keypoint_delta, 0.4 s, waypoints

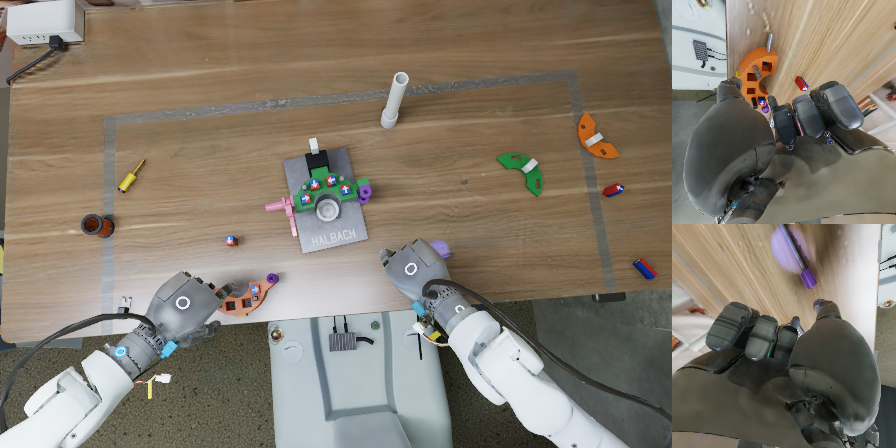R 126 819 44, 18 96 19, 42 10 -90, 32, tips -56 -140 236, -54 -179 234, -27 -142 136, -6 -143 132, 16 -145 128. L -217 807 -28, 1 100 1, 34 -1 94, 49, tips -53 140 228, -52 199 229, -21 153 128, -1 156 123, 20 157 118. Camera 888, 0 99 16, 100 0 0

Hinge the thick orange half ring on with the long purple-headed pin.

R520507509502507486492502472i500500500 L501500500501499504498500496t500500500
